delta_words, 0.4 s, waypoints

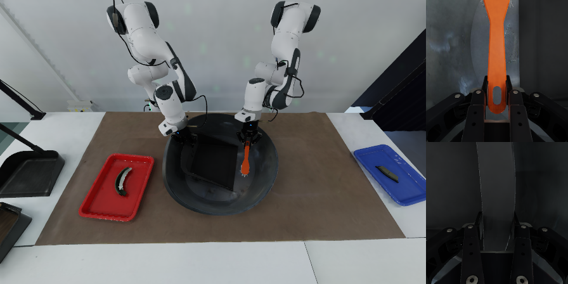R -112 706 485, 18 98 -4, -96 19 19, 40. L 209 709 483, 1 91 -41, -98 10 20, 24. Camera 803, 2 81 58, 100 -3 0

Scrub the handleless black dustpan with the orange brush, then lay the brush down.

R down 4 away 2 tipaway 0 close 40 L left 14 up 7 near 37 tipaway 4 cw 16 tipright 10 close 24
